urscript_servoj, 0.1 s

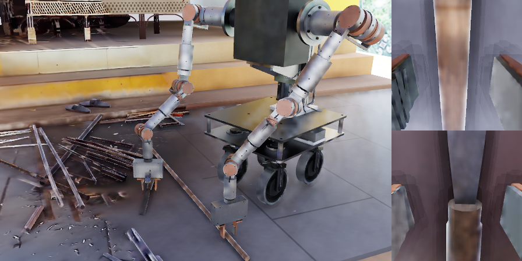R joints -79 92 119 -43 -7 53 -59, 515 -353 31, -1 0 -100, 73 -68 0, 54. L joints -115 -108 148 -8 -20 36 52, 493 175 31, 0 0 -100, -96 29 0, 44. Torso joints 116. Base. Camera 1450 1069 947, -62 -71 -34, -75 66 0
servoj([-1.3751, 1.6073, 2.0730, -0.7482, -0.1221, 0.9211, -1.0257]) # right
rq_move(63) # right
servoj([-1.9996, -1.8922, 2.5842, -0.1415, -0.3521, 0.6365, 0.8989]) # left
rq_move(98) # left
set_torso([0.116])
set_base([0.000, 0.000, 0.0000])

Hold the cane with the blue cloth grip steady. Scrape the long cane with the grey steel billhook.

servoj([-1.3751, 1.6071, 2.0730, -0.7570, -0.1220, 0.9255, -1.0257]) # right
rq_move(65) # right
servoj([-2.0004, -1.8922, 2.5857, -0.1386, -0.3560, 0.6360, 0.8989]) # left
rq_move(101) # left
set_torso([0.113])
set_base([0.000, 0.000, -0.0001])
